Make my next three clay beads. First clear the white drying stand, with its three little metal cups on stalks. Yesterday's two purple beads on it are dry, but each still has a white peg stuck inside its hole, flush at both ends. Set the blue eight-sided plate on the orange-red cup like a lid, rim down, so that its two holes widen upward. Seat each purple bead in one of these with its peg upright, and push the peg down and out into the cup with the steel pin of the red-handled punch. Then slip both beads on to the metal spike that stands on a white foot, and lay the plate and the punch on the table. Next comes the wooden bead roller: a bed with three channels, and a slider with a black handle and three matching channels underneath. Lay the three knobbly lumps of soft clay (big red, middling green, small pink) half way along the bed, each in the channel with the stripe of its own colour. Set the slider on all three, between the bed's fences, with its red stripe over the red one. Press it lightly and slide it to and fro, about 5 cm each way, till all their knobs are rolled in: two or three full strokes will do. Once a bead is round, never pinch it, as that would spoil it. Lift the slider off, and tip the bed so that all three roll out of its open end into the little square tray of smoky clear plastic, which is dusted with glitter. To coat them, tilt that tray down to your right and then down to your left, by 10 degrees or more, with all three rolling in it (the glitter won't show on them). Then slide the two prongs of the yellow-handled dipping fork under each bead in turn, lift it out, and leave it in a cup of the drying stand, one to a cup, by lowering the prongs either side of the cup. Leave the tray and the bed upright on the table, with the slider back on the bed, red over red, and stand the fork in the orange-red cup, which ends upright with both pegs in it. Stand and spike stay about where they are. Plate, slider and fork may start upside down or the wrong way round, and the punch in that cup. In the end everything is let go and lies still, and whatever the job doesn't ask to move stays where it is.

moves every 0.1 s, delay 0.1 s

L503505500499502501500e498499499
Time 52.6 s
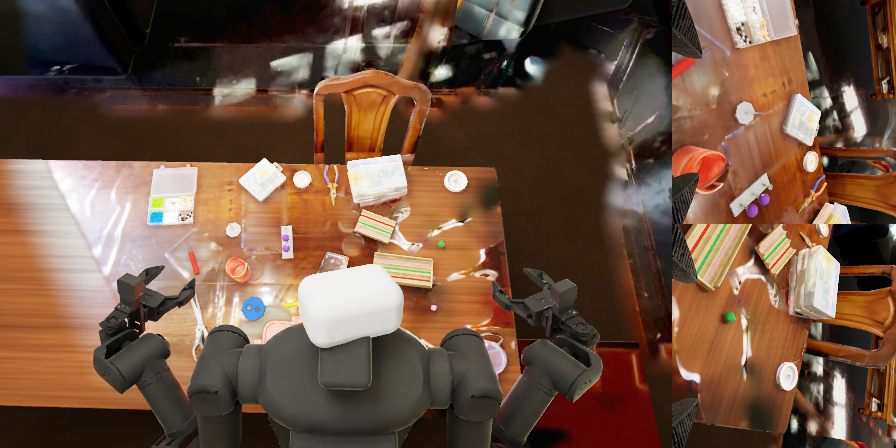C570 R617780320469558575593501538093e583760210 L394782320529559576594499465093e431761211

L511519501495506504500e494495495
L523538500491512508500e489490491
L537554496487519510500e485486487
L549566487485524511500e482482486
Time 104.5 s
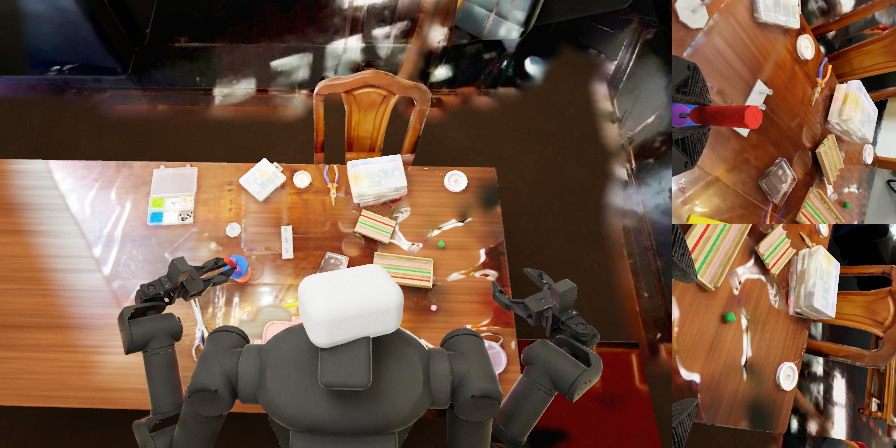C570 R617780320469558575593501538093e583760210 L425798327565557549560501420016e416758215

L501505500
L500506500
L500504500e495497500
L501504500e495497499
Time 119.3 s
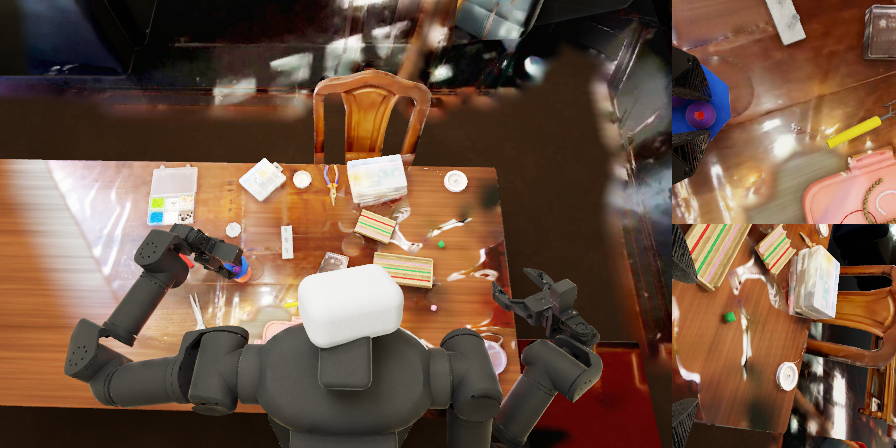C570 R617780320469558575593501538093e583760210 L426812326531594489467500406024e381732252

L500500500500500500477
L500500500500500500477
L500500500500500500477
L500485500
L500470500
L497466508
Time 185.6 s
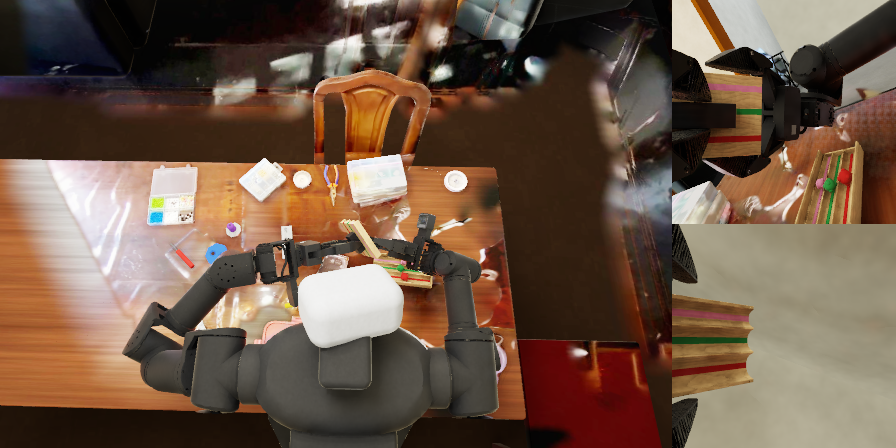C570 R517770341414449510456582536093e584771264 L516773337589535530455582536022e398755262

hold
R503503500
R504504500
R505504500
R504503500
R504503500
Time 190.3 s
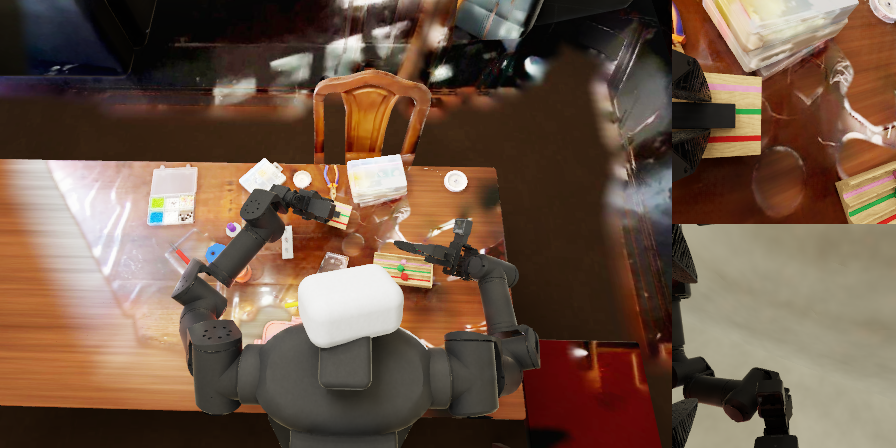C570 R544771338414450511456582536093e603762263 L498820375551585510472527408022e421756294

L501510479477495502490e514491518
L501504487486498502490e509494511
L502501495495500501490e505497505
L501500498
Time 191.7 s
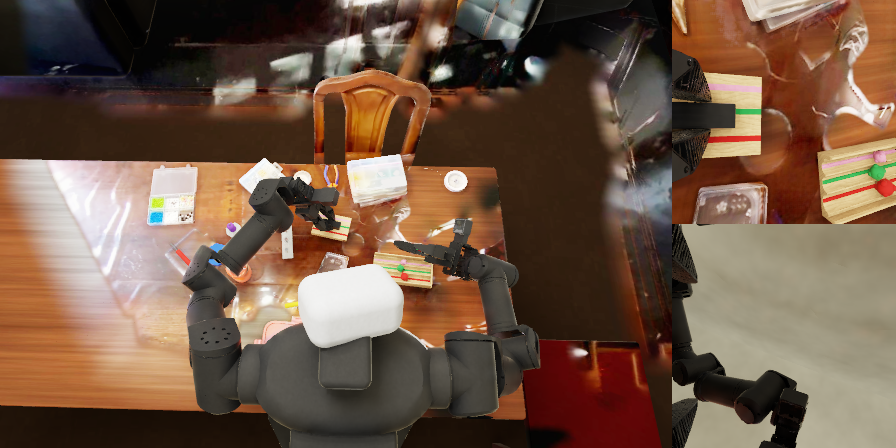C570 R544771338414450511456582536093e603762263 L498823368549587488478499403022e427753300

L500508500e503501500
L500522500e507503500
L501527499e509504500
L501517497e506503500
L501505499
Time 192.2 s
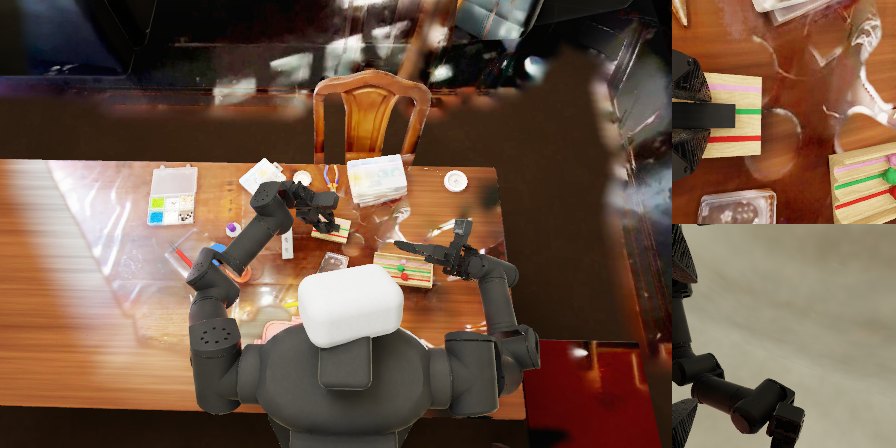C570 R544771338414450511456582536093e603762263 L497830368548587488477499403022e428754300

hold
hold
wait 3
L500500500500500500523
L500500500500500500523
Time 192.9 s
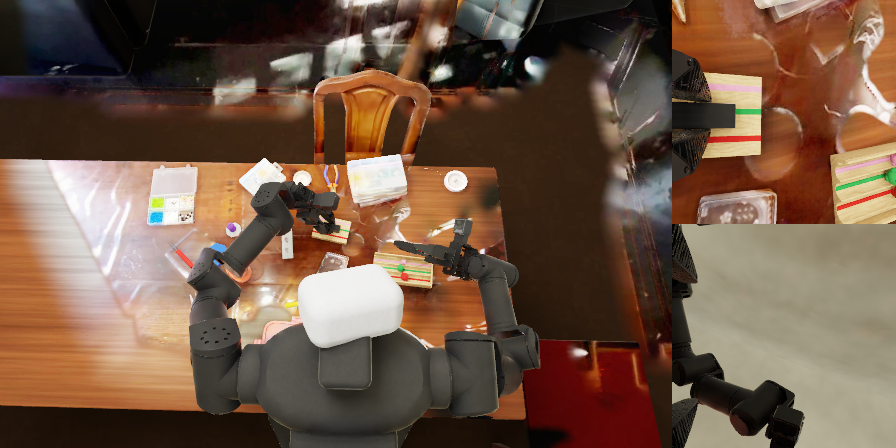C570 R544771338414450511456582536093e603762263 L498831368548587488477499403023e429754300

L500500500500500500521
L500500500500500500509
hold
hold
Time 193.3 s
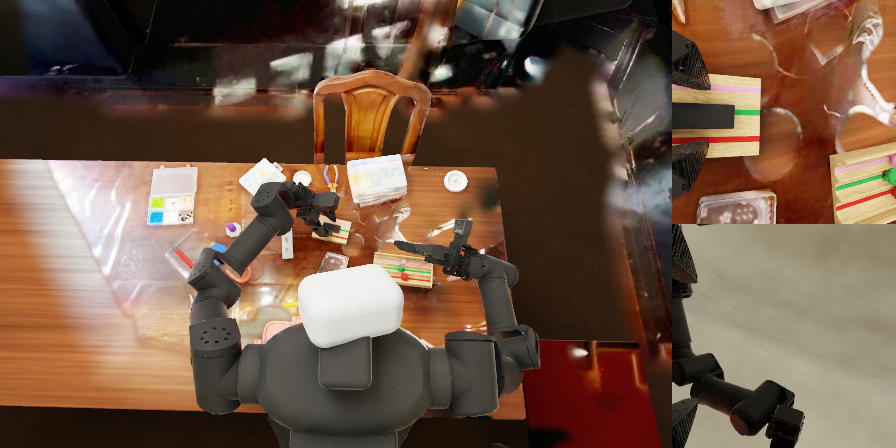C570 R544771338414450511456582536093e603762263 L498831368549587488477499403044e429754300

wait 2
L500483500
L500466500
L499473502
L498490502
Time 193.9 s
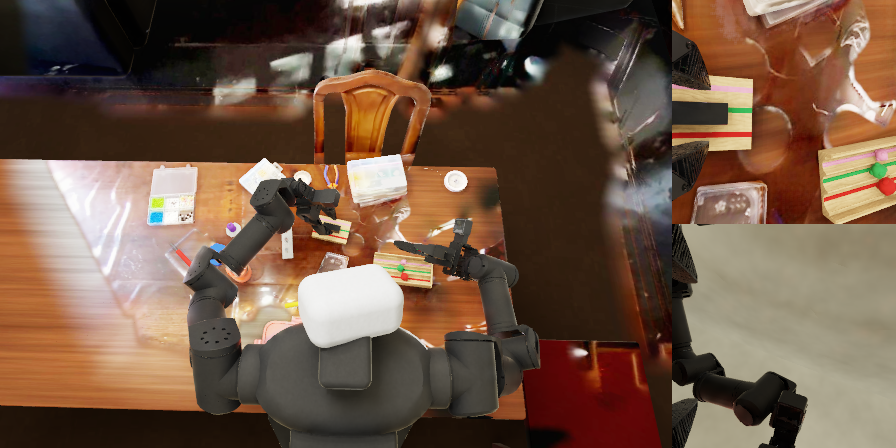C570 R544771338414450511456582536093e603762263 L498822368549586488477500403044e427753300

L498501499
L498501499
L498501499
L498501499
L498501499
L498501499
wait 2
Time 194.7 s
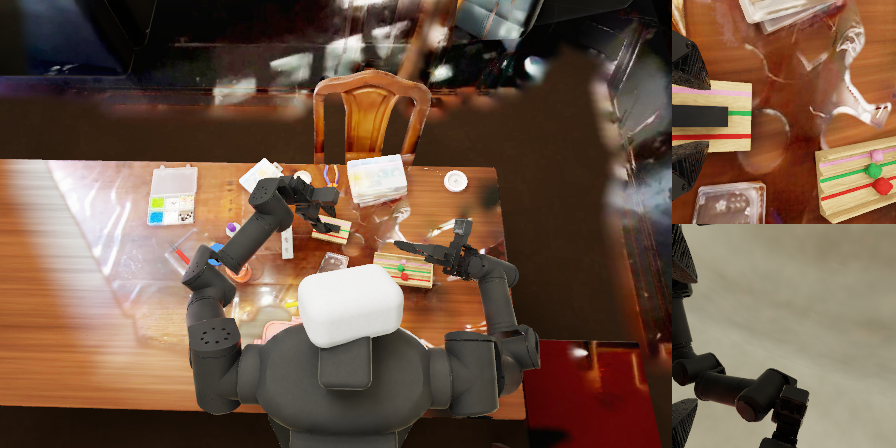C570 R544771338414450511456582536093e603762263 L498822368549587488477500403044e425752300

hold
L480497501e490498496
L441489504e471494489
L427486507e465492487
L455491507e480494492
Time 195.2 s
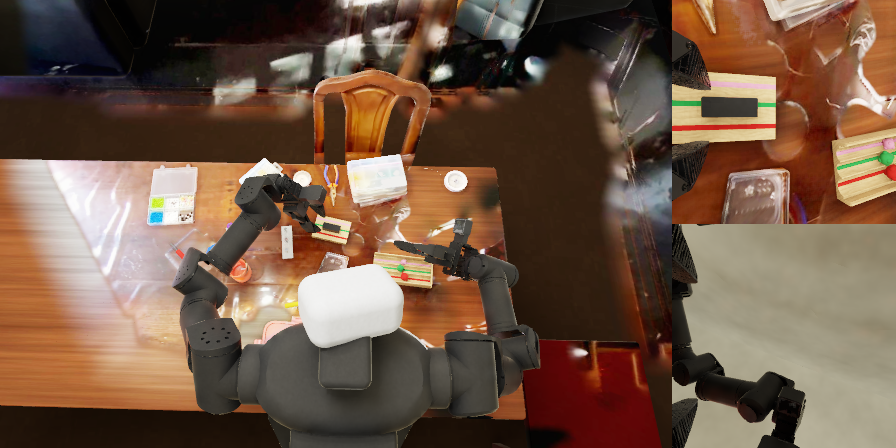C570 R544771338414450511456582536093e603762263 L480818370548587488477499403044e420751298

L490497501
L502500498
hold
hold
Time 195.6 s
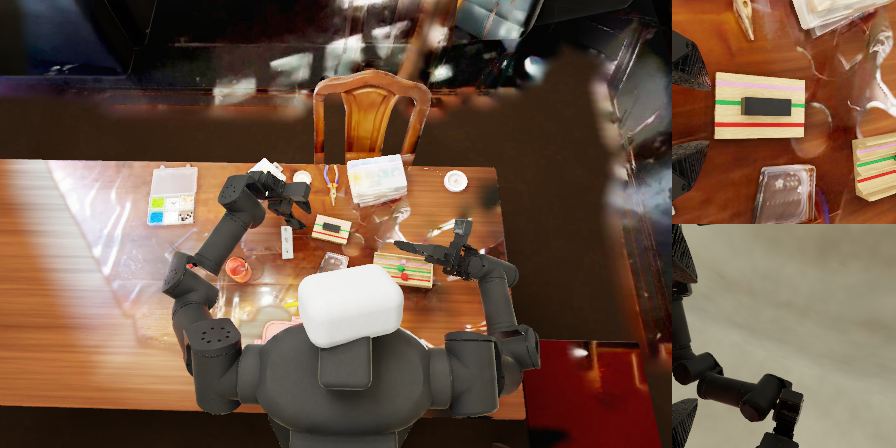C570 R544771338414450511456582536093e603762264 L478818370548587488477499403044e416750297

hold
R493505500501499497500e499500502
R474520499503496488500e497500507
R451540497508492477500e494500514
R438556497514489468500e492499521
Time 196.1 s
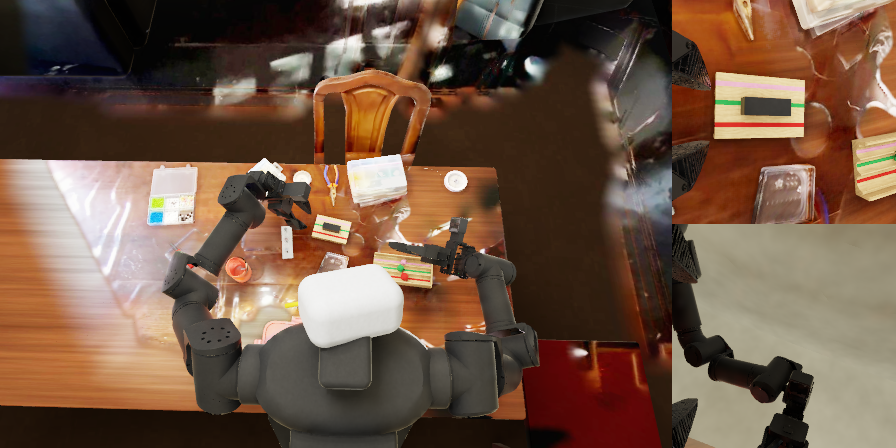C570 R534781337406466504470588538093e602762267 L478818370549587488477499403044e416750297

R436569499520488461500e490498526
R444574507527487458500e489496529
R455571518534488458500e489494531
R466559533540489462500e489492531
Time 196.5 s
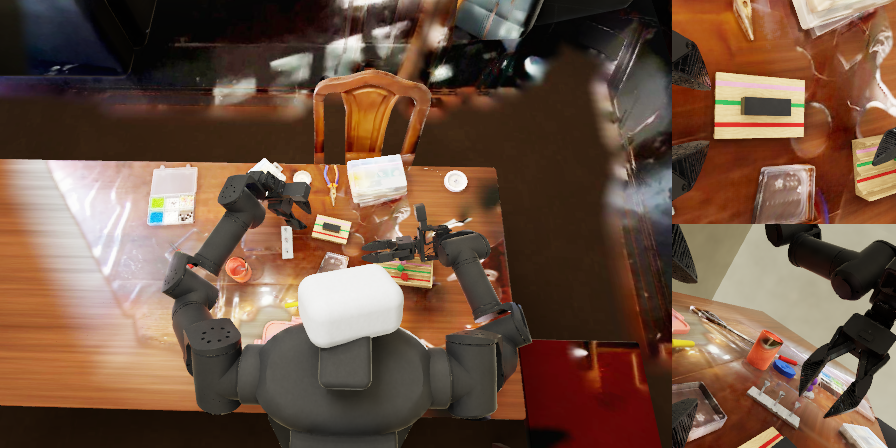C570 R512813342405529489515573566093e599761277 L478818370549587488477499403044e416750297

R474541544542489467500e490491529
R478522549541491473500e490490527
R479504547537492480500e493490522
R483496535528493487500e494492517
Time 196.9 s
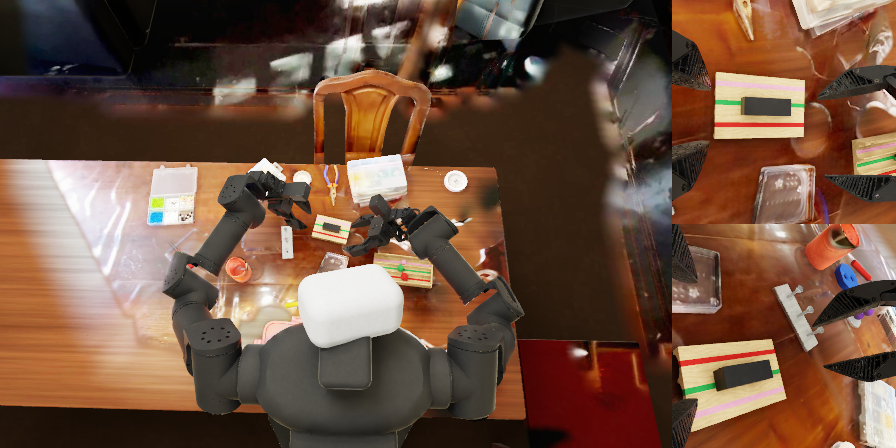C570 R505825359425566506527523594093e596758286 L478818370549587488477499403044e416750297

R488493522517495493500e496495511
R495497508507498497500e499498505
R498499502
hold
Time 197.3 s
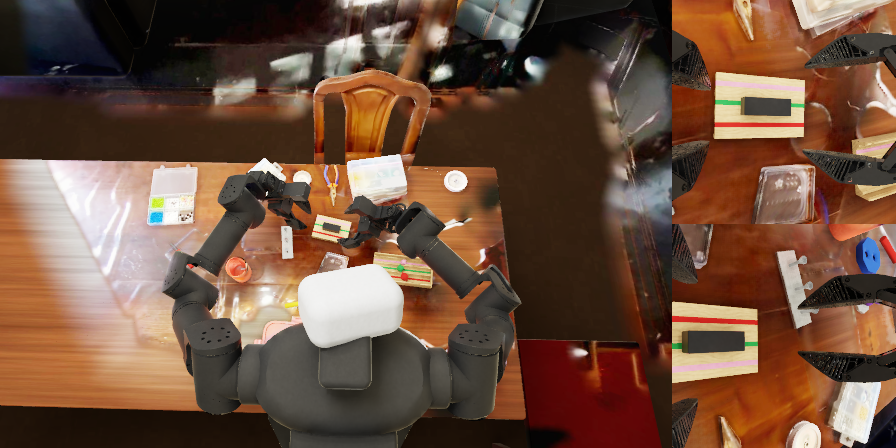C570 R501823367431571516523500597093e594756290 L478818370549587488477499403044e416750297

hold
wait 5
R494507503e492502502
R481521506e477506507
R476525504e473507507
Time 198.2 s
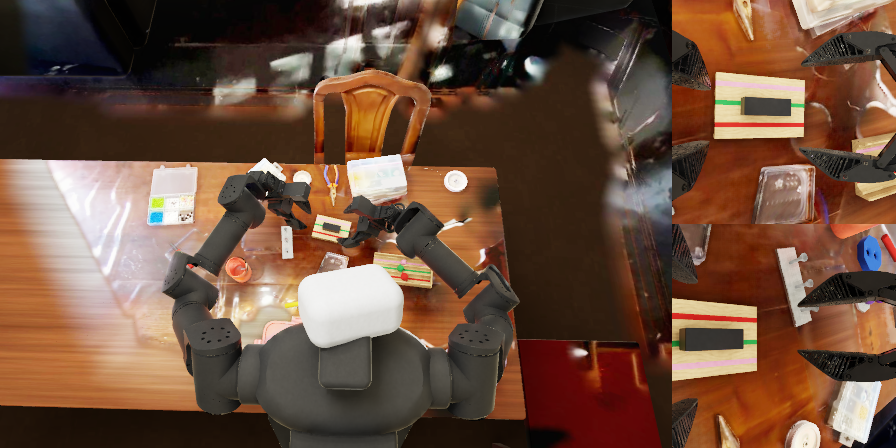C570 R498827369431570517523499597093e592757291 L478818370549587488477499403044e416750297

R486516500e484504504
R498505501
hold
hold
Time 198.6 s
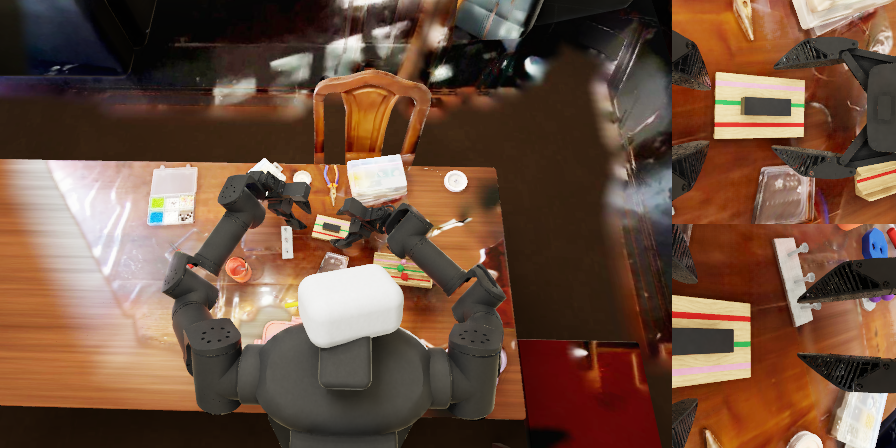C570 R495830369431571516523500597093e587758292 L478818370549587488477499403044e416750297

hold
R500500500500500500460
R500500500500500500460
R500500500500500500460
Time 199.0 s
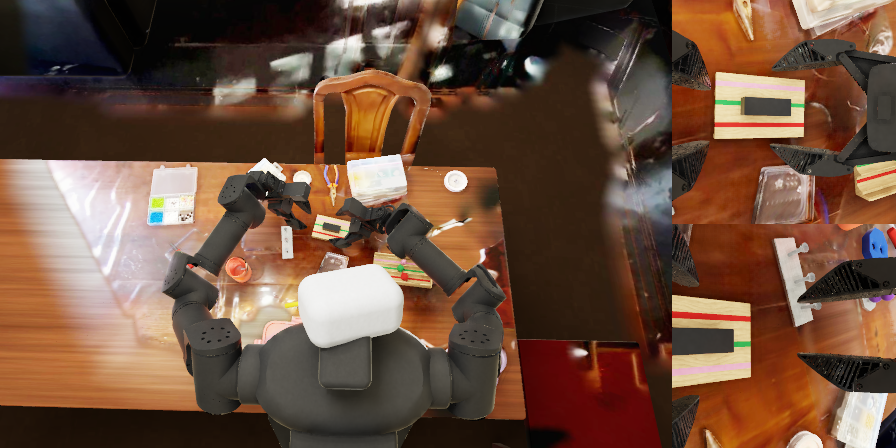C570 R495830369431571516523500597071e587758292 L478818370549587488477499403044e416750297

R500500500500500500460
R500500500500500500460
R500500500500500500460
R500500500500500500468
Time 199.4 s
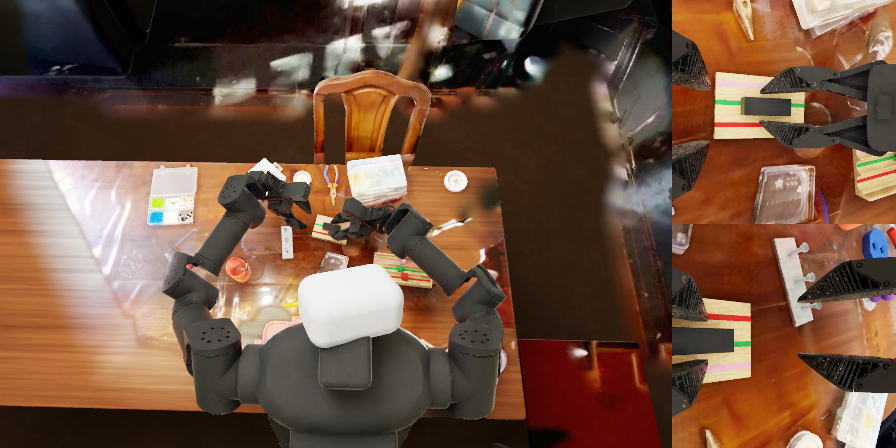C570 R495831369431571516523500597022e587758292 L478818370549587488477499403044e416750297

R499500500500500500479
R500500500500500500479
R500500500500500500479
R500485500
R500470500
R497457502
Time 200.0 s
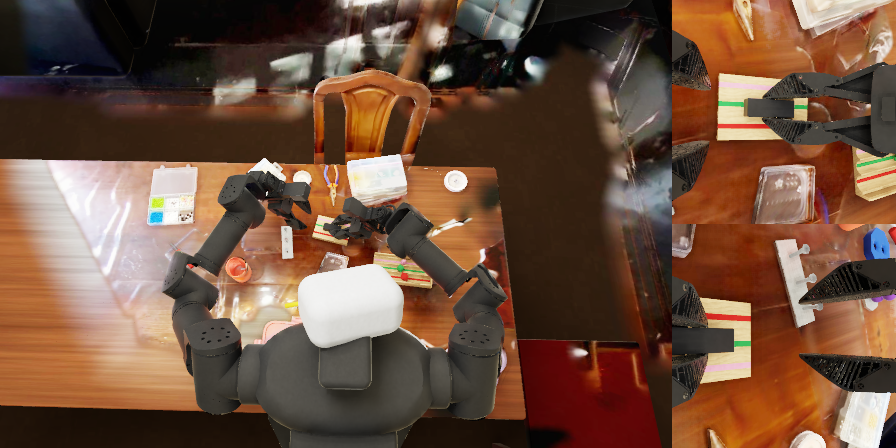C570 R496827368432572516524501597022e588757292 L478818370549587488477499403044e416750297

R495454503
R496471502
R497487502
R499498500
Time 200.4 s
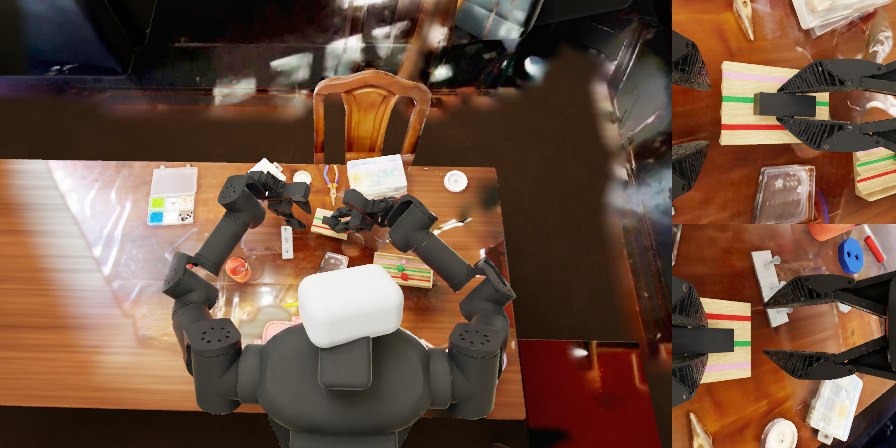C570 R495816369432571517523500597022e592755293 L478818370549587488477499403044e416750297

R499498500
R498498500
R498498500
R498498500
R498498500
R498498500
R499498500
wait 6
R506501498499500501490e504500497
R523504493497501503490e516502487
R548508486495503504490e532502473
R571510478494505504490e546498460
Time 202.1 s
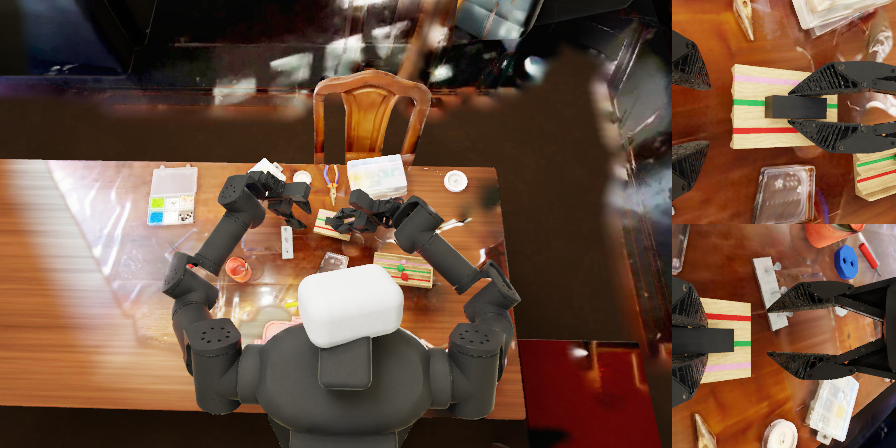C570 R503816366428568515523504597022e598754287 L478818370549587488477499403044e416750297

R584506470495504503490e554490451
R590499463496501501490e556480448
R588491457497498499490e554469450
R578483455499495498490e549460455
